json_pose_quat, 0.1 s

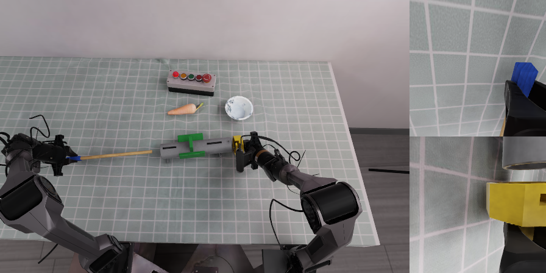R 387 -151 37, 66 26 -70, 70 10 70, 18. L 316 493 49, 20 -20 -96, 98 12 18, 15. Camera 7 4 917, 42 0 -91, 2 -100 0
{"right": {"position": [0.387, -0.151, 0.037], "rotation": [0.191, 0.581, 0.716, 0.336], "gripper": 0.018}, "left": {"position": [0.316, 0.493, 0.049], "rotation": [0.141, 0.662, 0.736, -0.006], "gripper": 0.015}}

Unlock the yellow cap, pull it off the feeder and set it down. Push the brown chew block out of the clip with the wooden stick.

{"right": {"position": [0.390, -0.154, 0.045], "rotation": [0.195, 0.582, 0.712, 0.341], "gripper": 0.000}, "left": {"position": [0.316, 0.497, 0.054], "rotation": [0.133, 0.665, 0.735, -0.001], "gripper": 0.000}}
